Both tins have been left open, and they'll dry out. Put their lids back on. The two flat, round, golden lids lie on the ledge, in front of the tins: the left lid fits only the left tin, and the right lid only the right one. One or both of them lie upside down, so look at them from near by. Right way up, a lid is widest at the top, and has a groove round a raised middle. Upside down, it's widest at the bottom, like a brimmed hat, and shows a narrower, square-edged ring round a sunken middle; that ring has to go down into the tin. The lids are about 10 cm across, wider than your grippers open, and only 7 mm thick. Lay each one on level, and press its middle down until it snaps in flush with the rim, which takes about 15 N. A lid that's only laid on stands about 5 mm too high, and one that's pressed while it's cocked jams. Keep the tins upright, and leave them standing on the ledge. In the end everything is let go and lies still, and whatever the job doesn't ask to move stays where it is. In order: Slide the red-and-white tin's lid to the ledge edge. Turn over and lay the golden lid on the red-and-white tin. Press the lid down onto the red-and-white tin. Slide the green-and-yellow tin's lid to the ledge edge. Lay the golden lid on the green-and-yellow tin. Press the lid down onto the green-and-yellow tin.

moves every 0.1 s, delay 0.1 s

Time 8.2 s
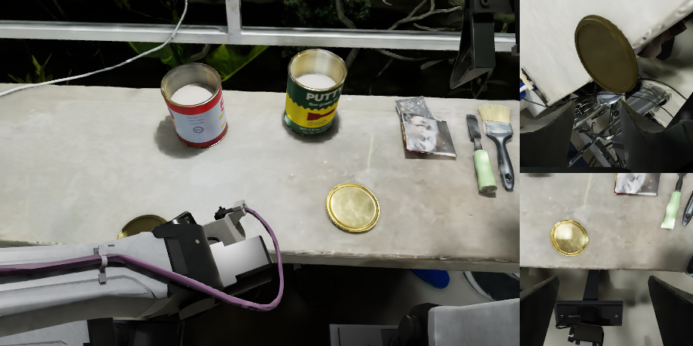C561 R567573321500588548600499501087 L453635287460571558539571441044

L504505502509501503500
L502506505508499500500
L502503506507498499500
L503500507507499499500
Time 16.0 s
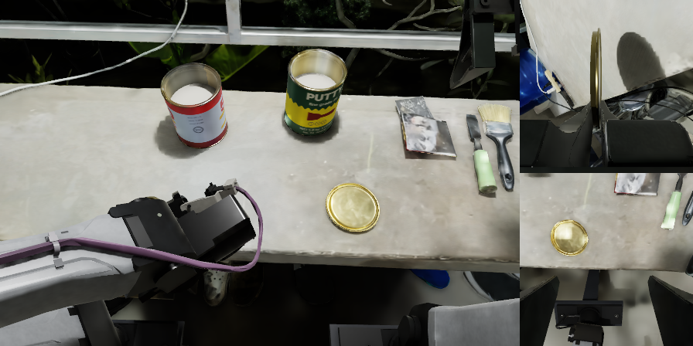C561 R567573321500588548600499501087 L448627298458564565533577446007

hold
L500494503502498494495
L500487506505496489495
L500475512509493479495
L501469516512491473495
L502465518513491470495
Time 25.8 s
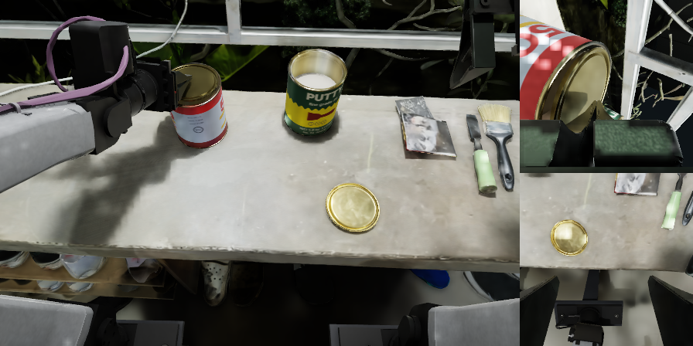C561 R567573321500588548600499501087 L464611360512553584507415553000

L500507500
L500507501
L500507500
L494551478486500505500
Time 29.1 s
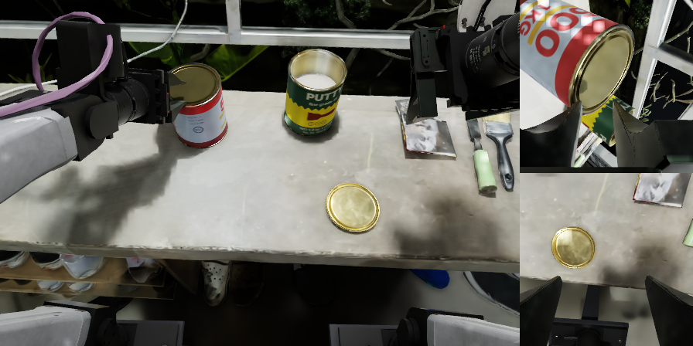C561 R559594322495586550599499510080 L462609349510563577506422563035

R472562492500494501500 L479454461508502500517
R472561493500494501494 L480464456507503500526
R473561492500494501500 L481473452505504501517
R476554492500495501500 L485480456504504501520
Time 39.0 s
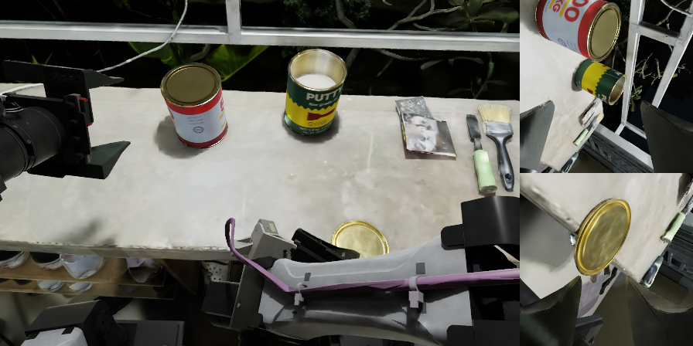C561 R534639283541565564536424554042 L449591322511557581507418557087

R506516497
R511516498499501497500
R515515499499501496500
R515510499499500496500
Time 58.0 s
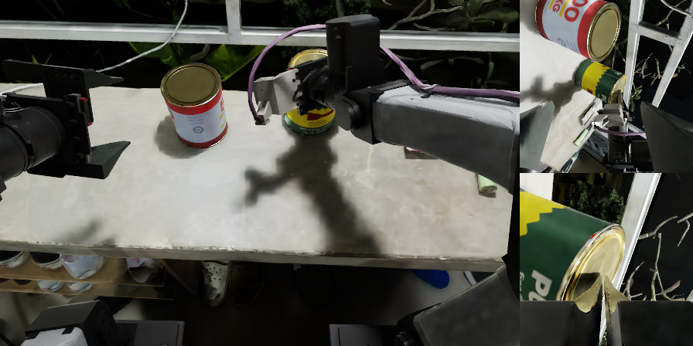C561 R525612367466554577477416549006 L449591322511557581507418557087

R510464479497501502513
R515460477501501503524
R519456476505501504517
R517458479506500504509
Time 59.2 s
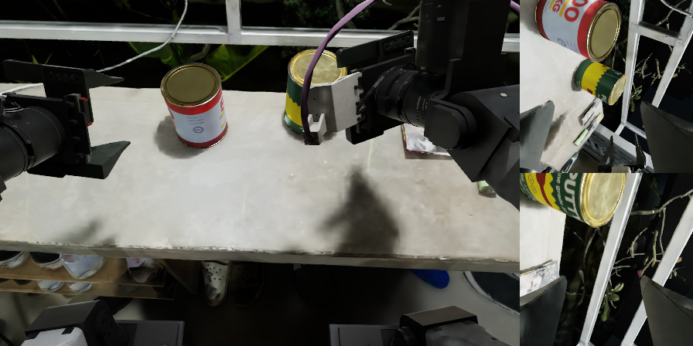C561 R542593341468558574478419554072 L449591322511557581507418557087

R510497482501498502511
R510497483501498502506
R507496485
R506497487
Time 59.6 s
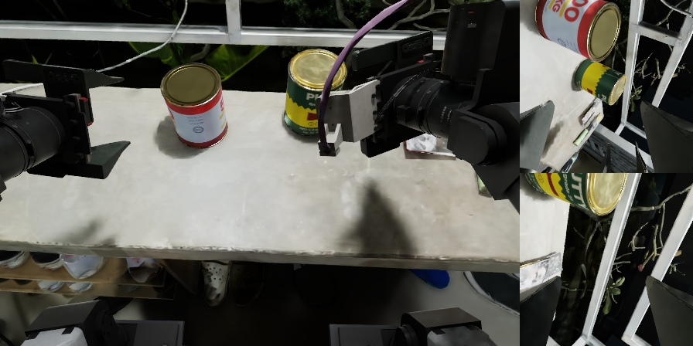C561 R546591336467558575478418553082 L449591322511557581507418557087

R504498489
R504499489
R505498489
R506498489
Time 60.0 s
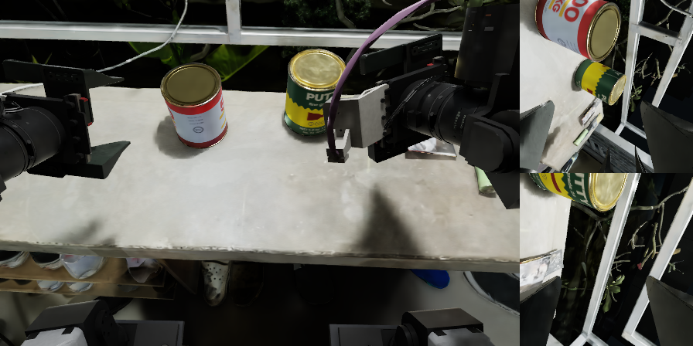C561 R547590334467558574478418553082 L449591322511557581507418557087

R505498490
R502499493
R501500495
R501501495
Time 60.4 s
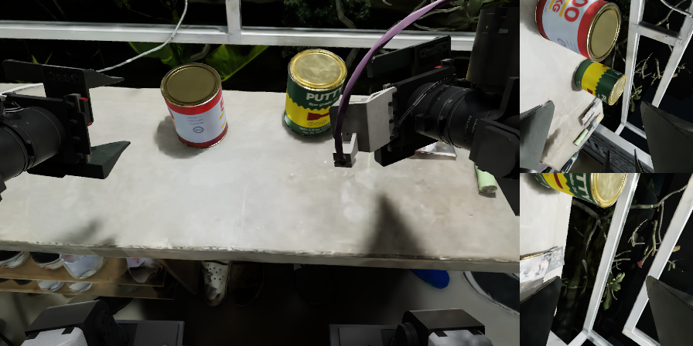C561 R548589332466557575477418553082 L449591322511557581507418557087

R501501495
R501501495
R500501497
R500501498
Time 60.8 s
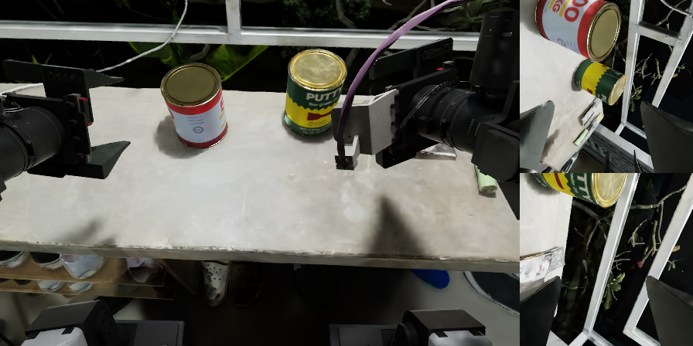C561 R548589331465557575478418552082 L449591322511557581507418557087

hold
hold
hold
hold
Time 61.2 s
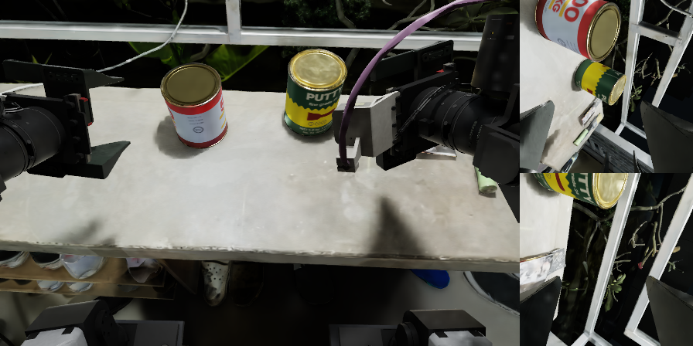C561 R548590331465557574478418552082 L449591322511557581507418557087

hold
hold
hold
hold
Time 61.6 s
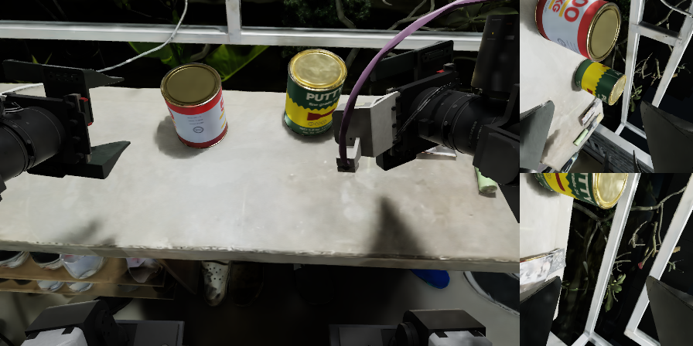C561 R548590331465557574478418552082 L449591322511557581507418557087

hold
hold
hold
hold
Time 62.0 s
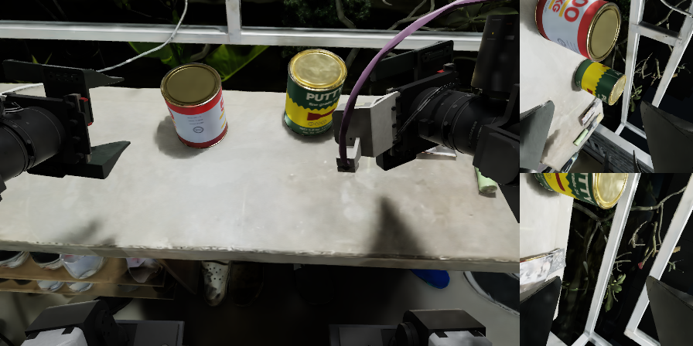C561 R548590331465557574478418552082 L449591322511557581507418557087

hold
hold
hold
hold
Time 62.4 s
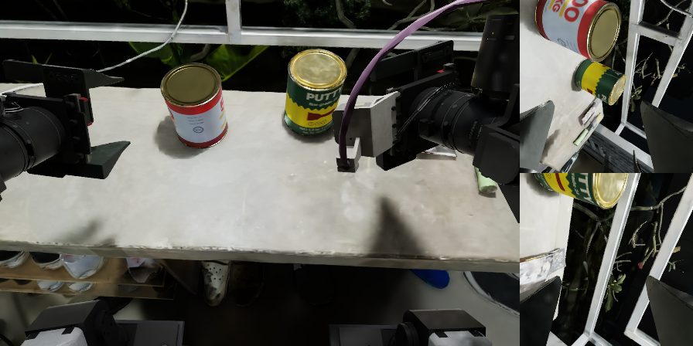C561 R548590331465557574478418552082 L449591322511557581507418557087

done
